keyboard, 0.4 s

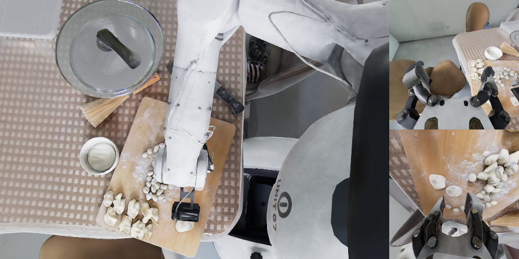R -29 877 61, -1 100 0, -100 -1 7, 47. L -141 701 -221, -93 24 29, 30 0 95, 120. Camera 910, 0 98 21, 100 0 0

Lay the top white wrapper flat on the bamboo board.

R> f17 w1
